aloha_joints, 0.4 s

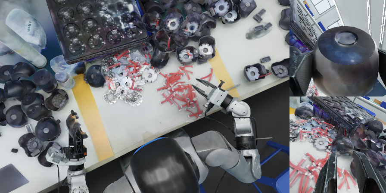R joints 40 -24 -33 -26 25 -14 50, 183 -241 149, 88 43 -19, 47 -81 34, 18. L joints 28 36 22 -27 -100 24 -34, 233 191 190, 84 -47 28, -45 -31 84, 71. Camera 102 8 958, 15 -8 -99, -47 -88 0
[0.492, 0.633, 0.393, -0.464, -1.752, 0.413, -0.597, 0.86, 0.695, -0.426, -0.573, -0.459, 0.428, -0.250, 0.868, 0.22]

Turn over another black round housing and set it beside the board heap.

[-0.097, 0.462, 0.047, -0.055, -1.719, 0.584, -0.954, 0.73, 0.350, -0.350, -0.262, -0.514, 0.080, -0.499, 0.868, 0.23]
